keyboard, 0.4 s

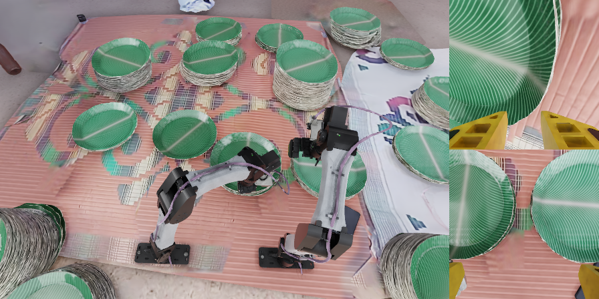R 289 683 460, 1 89 46, 100 2 -6, 94. L 77 853 428, -7 96 28, 10 29 -95, 27. Camera 982, 0 82 57, 100 0 0

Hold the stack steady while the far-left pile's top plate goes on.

L> a44 r2 w20 q3
